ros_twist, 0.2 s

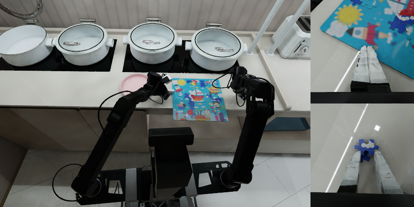R 428 -513 29, 21 -63 -75, -94 -33 0, 24. L 489 -102 14, 36 -79 -50, -91 -41 -1, 0. Camera -113 44 809, 54 -4 -84, -6 -100 0

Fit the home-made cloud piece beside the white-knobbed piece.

right_twist: {linear: {x: -0.002, y: 0.002, z: -0.001}, angular: {x: 0.00, y: 0.00, z: 0.00}}
right_gripper: {position: 0.019}
left_twist: {linear: {x: 0.000, y: 0.000, z: 0.000}, angular: {x: 0.00, y: 0.00, z: 0.00}}
left_gripper: {position: 0.000}
